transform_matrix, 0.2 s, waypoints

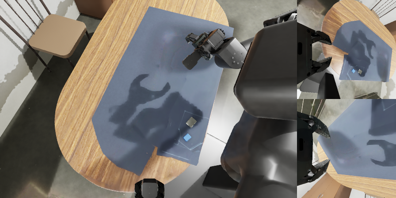R 289 -414 208, 27 -45 -85, 92 -13 36, 88. L 177 231 124, 27 -46 -85, -87 -50 0, 54. Camera 187 222 986, 20 -33 -92, -86 -51 0
right matrix: 0.274 0.922 0.273 0.289 0.885 -0.130 -0.447 -0.414 -0.377 0.364 -0.852 0.208; gripper: 0.088
left matrix: 0.419 -0.868 0.267 0.177 -0.735 -0.497 -0.462 0.231 0.534 -0.003 -0.846 0.124; gripper: 0.054

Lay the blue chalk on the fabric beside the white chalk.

done
